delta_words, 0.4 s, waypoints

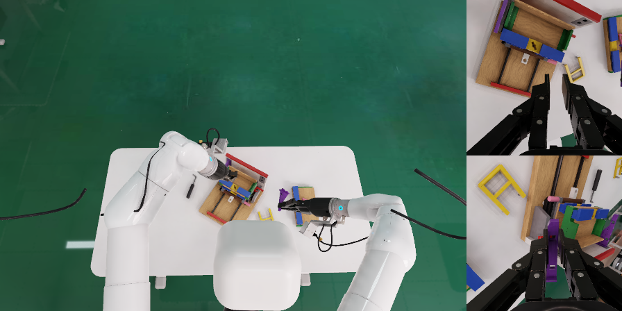R 209 1211 425, -64 72 27, -71 -69 15, 12. L 3 1085 486, 30 93 23, 95 -26 -17, 15. Camera 1393, 1 88 47, 100 -1 0

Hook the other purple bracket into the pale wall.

R left 147 up 70 away 21 tipnear 2 cw 6 tipleft 21 close 12 L up 2 away 1 tipaway 0 open 1
